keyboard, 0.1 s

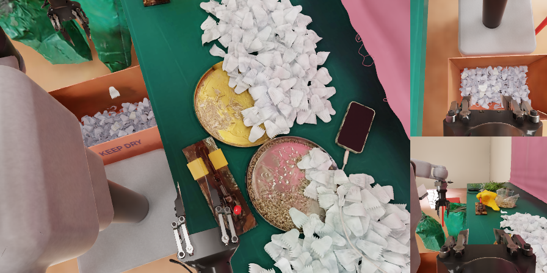R -20 441 61, -25 25 93, 97 1 26, 45. L -390 690 547, 7 97 -24, -96 0 -29, 52. Camera 744, 0 95 32, 100 0 0

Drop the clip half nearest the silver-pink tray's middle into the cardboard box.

R> x1 L> d1
